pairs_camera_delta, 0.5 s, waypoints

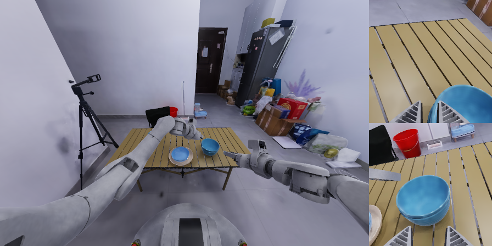R 260 178 606, -22 7 97, 96 18 21, 38. L 126 114 806, 49 29 82, 86 2 -52, 17. Base. Camera 629, 0 -86 -50

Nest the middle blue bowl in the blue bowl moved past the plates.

R: position x=+0 y=+0 z=+1 rotation rx=+0.1 ry=-0.1 rz=+0.0 grip=+1 | L: position x=-26 y=-49 z=-74 rotation rx=+0.3 ry=+0.7 rz=+0.1 grip=+23 | base forward=+0 left=+0 turn_left=+0.0
